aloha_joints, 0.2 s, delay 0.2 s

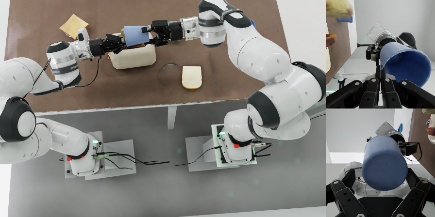R joints -2 -14 25 -140 105 102 -39, 372 30 307, -9 100 -2, 1 -2 -100, 88. L joints -27 -18 14 -154 -101 99 49, 381 94 263, 8 -99 9, 0 9 100, 3. Camera -178 -26 1145, 27 -1 -96, -7 -100 -1
[-0.471, -0.316, 0.243, -2.696, -1.761, 1.724, 0.858, 0.04, -0.034, -0.238, 0.439, -2.447, 1.831, 1.777, -0.687, 1.00]

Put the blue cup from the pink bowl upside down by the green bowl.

[-0.471, -0.316, 0.243, -2.696, -1.761, 1.724, 0.858, 0.01, -0.031, -0.188, 0.453, -2.411, 1.859, 1.792, -0.698, 0.54]
